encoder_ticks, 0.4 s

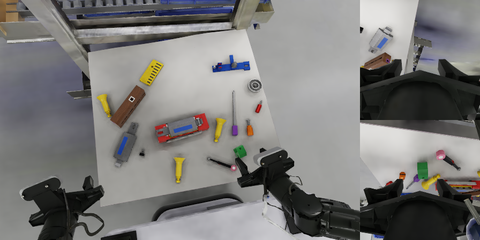R joints 66 63 -27 -53 45 94, 197 -142 69, 67 15 -73, -17 98 5, 68. L joints 10 47 -43 2 57 -3, 204 340 148, 55 12 -83, -21 98 0, 63. Camera 161 84 750, 27 -6 -96, -19 -98 1
2802,2766,1737,1449,2557,3116,68,2159,2578,1561,2067,2696,2011,63

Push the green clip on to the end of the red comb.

2797,2808,1751,1363,2531,3158,69,2159,2578,1561,2067,2696,2011,63
